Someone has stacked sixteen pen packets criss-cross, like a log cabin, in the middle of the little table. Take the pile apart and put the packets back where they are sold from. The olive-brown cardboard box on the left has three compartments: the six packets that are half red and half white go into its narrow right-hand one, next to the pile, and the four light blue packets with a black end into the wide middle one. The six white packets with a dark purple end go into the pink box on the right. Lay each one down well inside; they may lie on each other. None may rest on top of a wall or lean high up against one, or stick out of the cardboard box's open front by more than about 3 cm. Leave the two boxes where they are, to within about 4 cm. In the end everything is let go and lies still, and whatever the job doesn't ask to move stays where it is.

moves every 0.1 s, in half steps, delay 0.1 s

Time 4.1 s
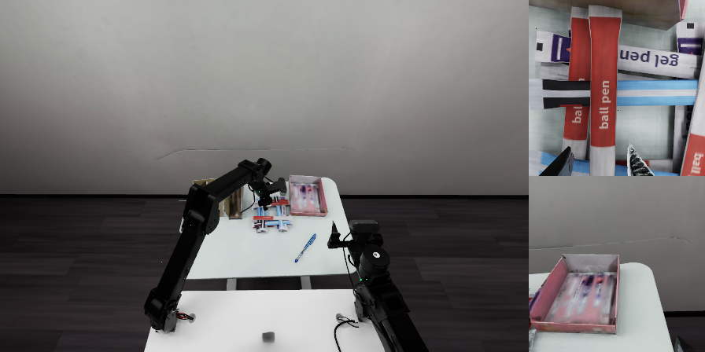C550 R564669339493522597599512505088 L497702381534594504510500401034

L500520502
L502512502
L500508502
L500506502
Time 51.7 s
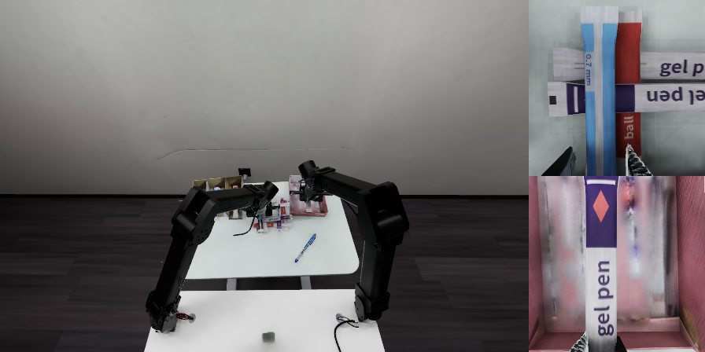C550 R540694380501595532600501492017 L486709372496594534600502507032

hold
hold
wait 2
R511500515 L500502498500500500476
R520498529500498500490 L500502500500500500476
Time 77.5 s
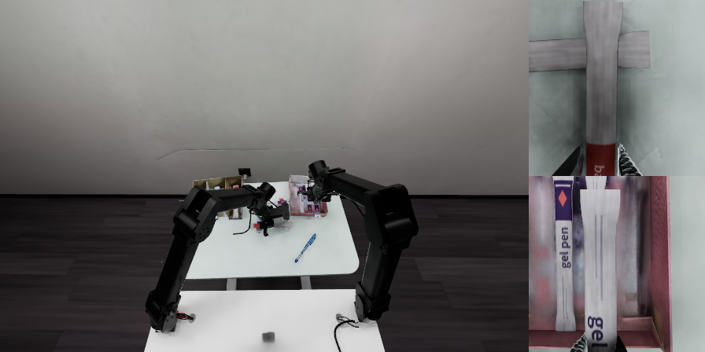C550 R546693381500594533600502495017 L499712359534594501502500400017

R452516565 L500500500500500500492
R456544562 L500500500500500500492
R467566548498504498490 L500500500500500500492
R486580525 L500488500500496500490
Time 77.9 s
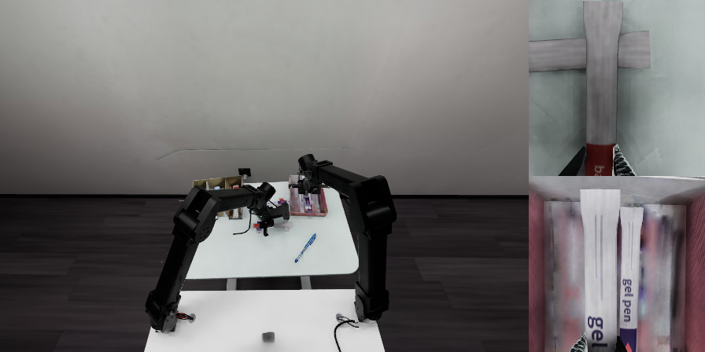C550 R538700392500595531600501496017 L499712359534594501502500400017

R495578514 L500476500500490500490
R500558508 L488462507500464500490
R500544506 L477452515500442500490
R500526504 L458448530502424500490
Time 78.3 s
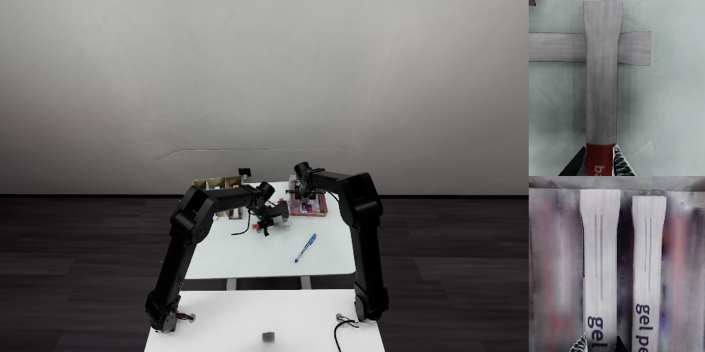C550 R537711393500595531600501495017 L497709358533594504514499401017

R502518502 L443450541502416500490
R502512500500502498514 L427448550502412502490
R502510500500502498506 L419448553504412502490
R502508500 L413448553504414502490
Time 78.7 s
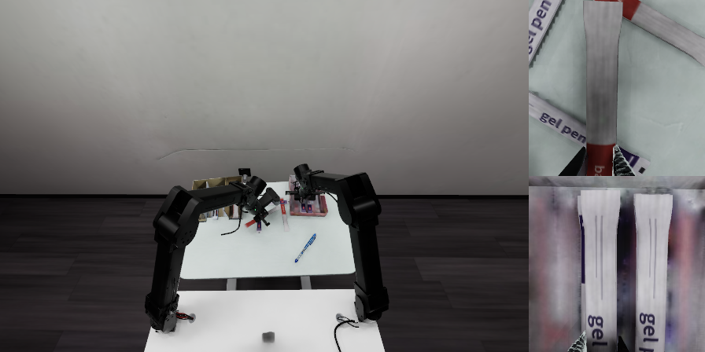C550 R537713393500595532600502495022 L487700365527594520560500420017

R502508500 L407450553502414502490
R502490498 L403450552500414502490
R502474498 L401448554502412500490
R492436498500484500500 L413452549502418502490
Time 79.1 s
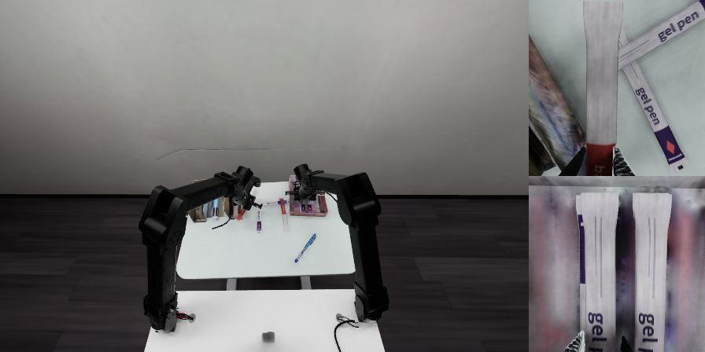C550 R537713393501595532600501495023 L471692374512595530592500460017

R482400501502468500500 L421458541502424502490
R458398500502442500512 L448474525502444502490
R440418490500424500512 L465490512500458504490
R429458482496414500508 L484496505500478504490
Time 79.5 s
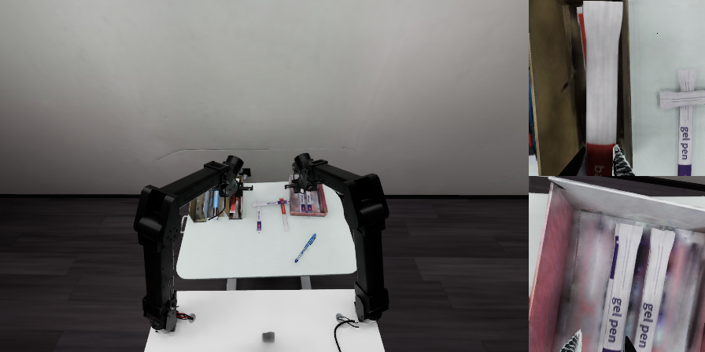C550 R531695394491594532597501523033 L459686382499594533600501503017

R425480480496414500500 L490494503502488504490
R425504484498414498500 L492494504502496504490
R425524482498414498500 L492494504
R425538482498412500500 L494494504
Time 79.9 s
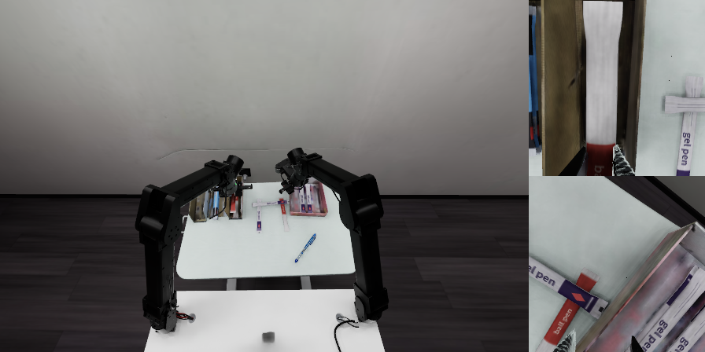C550 R519693392478595524577501564034 L459686382497595532600501506017

R427542486498412500500 L494496504
R429550486498412500500 L494496504
R433554482498414502500
R445552481496418502500
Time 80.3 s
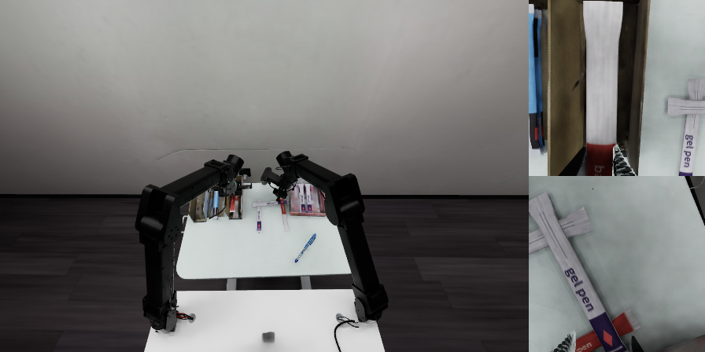C550 R505702391469595509533502594034 L458686382496594533600502507017

R457546483496422502500
R477546487496450502500
R493550486496476502500
R499536490498492502500
